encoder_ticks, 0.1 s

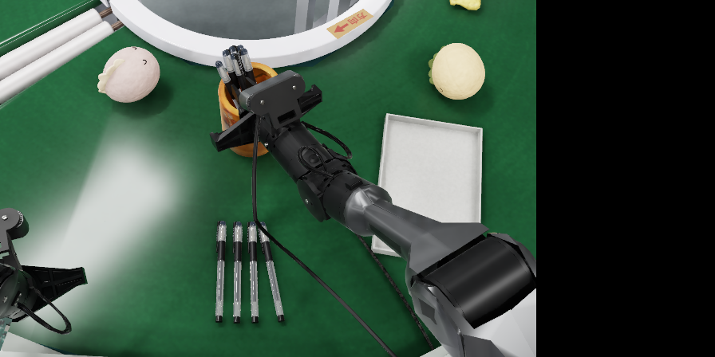R joints 30 124 -77 0 -29 2, 514 14 128, 83 50 -25, -51 86 2, 20. L joints -14 75 -36 13 46 -38, 227 286 76, 23 12 -97, -30 95 5, 9. Camera 7 -9 850, 45 -1 -89, 0 -100 2
2387,3464,1177,2050,1719,2074,20,1888,2901,1638,2198,2570,1619,9

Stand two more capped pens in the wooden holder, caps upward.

2384,3460,1180,2043,1721,2076,19,1888,2901,1638,2198,2570,1619,9
